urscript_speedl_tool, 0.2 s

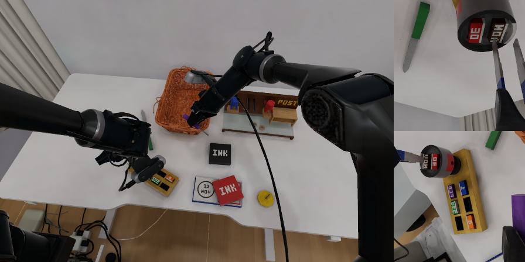R -9 494 366, -60 78 -18, 54 56 62, 13. L -206 515 290, -38 83 40, -76 -3 -65, 22. Camera 681, 0 83 56, 100 0 0

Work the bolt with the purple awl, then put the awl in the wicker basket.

speedl(in_tool([0.000, 0.000, 0.000, 0.00, 0.00, 0.00]), a=5) # right
rq_move(255) # right
speedl(in_tool([0.001, 0.001, 0.000, 0.00, 0.00, 0.00]), a=5) # left
rq_move(205) # left
